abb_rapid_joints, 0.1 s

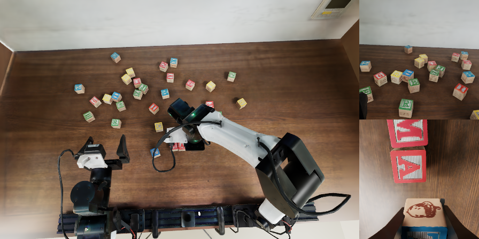R joints 40 108 71 -52 0 -48, 265 -27 58, 3 2 -100, 100 0 3, 30. L joints 2 1 0 -5 2 -2, 245 248 185, 99 0 -11, 1 -100 7, 102. Camera 70 25 794, 36 -1 -93, -4 -100 0
T_ROB_R: MoveAbsJ [40.4,107.6,71.3,-52.2,0.4,-48.4], vmax, fine, tool0;
T_ROB_R: g_MoveTo 30.0;
T_ROB_L: MoveAbsJ [1.8,1.0,0.4,-4.6,2.1,-2.5], vmax, fine, tool0;
T_ROB_L: g_MoveTo 101.8;

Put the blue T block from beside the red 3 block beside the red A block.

T_ROB_R: MoveAbsJ [40.6,108.9,69.9,-52.2,0.5,-49.2], vmax, fine, tool0;
T_ROB_R: g_MoveTo 17.7;
